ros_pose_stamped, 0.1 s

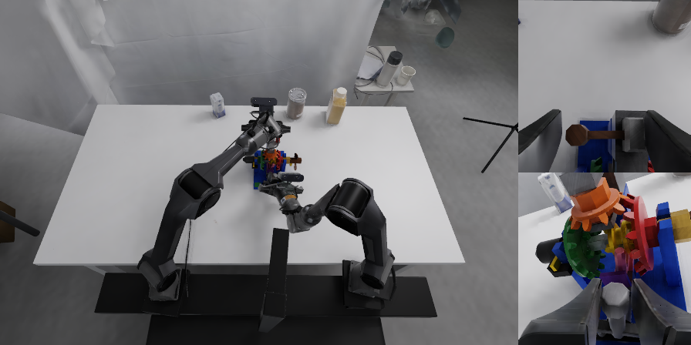R 339 -39 70, 90 26 -34, 13 -92 -36, 23. L 471 -5 171, 64 -1 -77, -4 -100 -2, 58. Camera -173 38 927, 52 -2 -85, -1 -100 2
right_pose: {position: {x: 0.3387, y: -0.0391, z: 0.0699}, orientation: {x: -0.816, y: 0.044, z: -0.544, w: 0.190}}
right_gripper: {position: 0.0231}
left_pose: {position: {x: 0.4711, y: -0.0050, z: 0.1709}, orientation: {x: -0.940, y: 0.020, z: -0.341, w: 0.001}}
left_gripper: {position: 0.0582}

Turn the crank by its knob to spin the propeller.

right_pose: {position: {x: 0.3395, y: -0.0369, z: 0.0719}, orientation: {x: -0.815, y: 0.043, z: -0.545, w: 0.192}}
right_gripper: {position: 0.0227}
left_pose: {position: {x: 0.4718, y: -0.0043, z: 0.1688}, orientation: {x: -0.941, y: 0.020, z: -0.338, w: 0.003}}
left_gripper: {position: 0.0514}
